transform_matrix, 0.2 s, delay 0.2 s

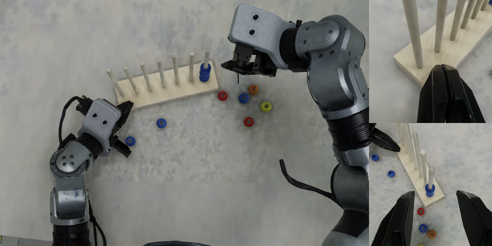R 375 -51 196, 15 68 -72, 98 -22 0, 39. L 316 123 25, 73 -49 -47, -55 -83 1, 0. Camera 153 10 844, 16 1 -99, 5 -100 0
right matrix: 0.163 0.975 0.150 0.375 0.702 -0.222 0.677 -0.051 0.694 -0.005 -0.720 0.196; gripper: 0.039
left matrix: 0.395 -0.553 0.733 0.316 -0.256 -0.833 -0.490 0.123 0.882 0.006 -0.471 0.025; gripper: 0.000

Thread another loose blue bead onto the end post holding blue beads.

right matrix: 0.156 0.979 0.135 0.370 0.694 -0.206 0.690 -0.065 0.703 -0.014 -0.711 0.207; gripper: 0.040
left matrix: 0.400 -0.555 0.730 0.289 -0.259 -0.832 -0.490 0.142 0.879 0.007 -0.476 0.055; gripper: 0.020
